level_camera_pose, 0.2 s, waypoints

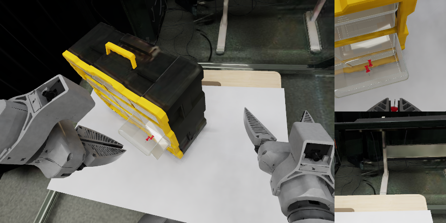R 173 448 229, 15 43 89, 98 2 -17, 119. L -185 372 138, 26 95 19, 59 0 -81, 7. Base. Camera 640, -17 85 51, 98 20 0
R543612307515543589598502483119 L454593284526595519559500419007 B500500500

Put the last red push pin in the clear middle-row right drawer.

L454594287525595520564499423005
